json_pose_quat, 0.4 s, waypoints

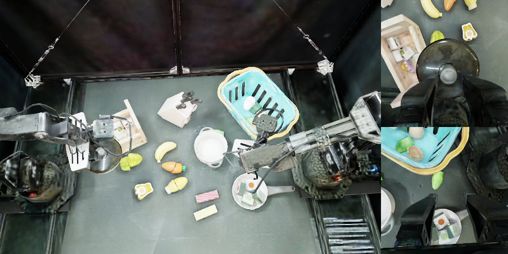R 31 -253 142, 39 -44 -81, -46 -85 25, 37. L 33 238 207, 5 -30 -95, -99 -14 -1, 26. Camera -252 -10 973, 42 -2 -91, -5 -100 0
{"right": {"position": [0.031, -0.253, 0.142], "rotation": [0.186, 0.929, -0.199, 0.251], "gripper": 0.037}, "left": {"position": [0.033, 0.238, 0.207], "rotation": [0.095, 0.747, -0.647, 0.118], "gripper": 0.026}}

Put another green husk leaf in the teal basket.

{"right": {"position": [0.056, -0.275, 0.051], "rotation": [0.135, 0.876, -0.307, 0.346]}, "left": {"rotation": [0.095, 0.748, -0.647, 0.118], "gripper": 0.021}}
